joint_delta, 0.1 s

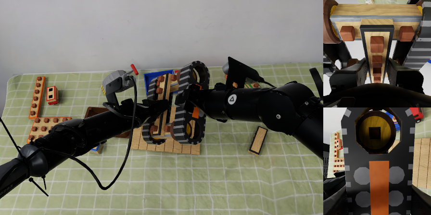R joints 33 79 -67 17 38 35, 307 -45 265, 47 55 -69, 7 -80 -60, 63. L joints -23 84 -44 65 -30 -105, 332 30 221, 55 -75 -36, 33 59 -74, 31. Camera 13 -3 711, 54 5 -84, 1 -100 -5

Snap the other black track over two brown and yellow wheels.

R505508495493496504487 L497498499502509492487
